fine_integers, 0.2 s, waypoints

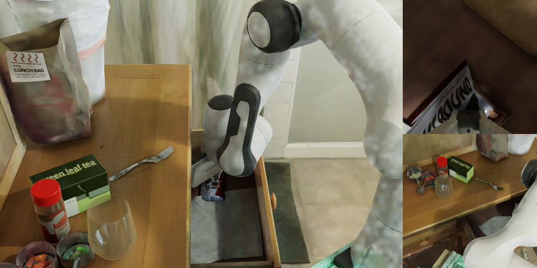R 543 23 -227, 11 -1 -99, 12 -99 3, 0. Camera -307 657 757, 65 -45 -61, -57 -82 0
54269,2299,-22719,31111,1961,1672,0

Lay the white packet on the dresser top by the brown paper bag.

54052,2437,-20470,31119,2088,1580,0
